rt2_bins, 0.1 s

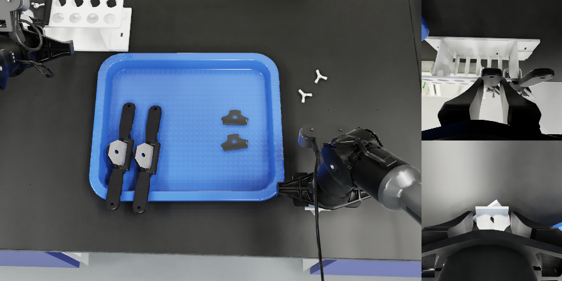R 205 -185 13, -2 -1 -100, 1 100 -1, 54. L 464 310 109, 75 -3 -66, 1 100 -3, 23. Camera -3 0 846, 35 0 -94, 1 -100 0

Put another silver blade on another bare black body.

0 128 128 128 128 128 128 92 128 128 128 128 128 128 255
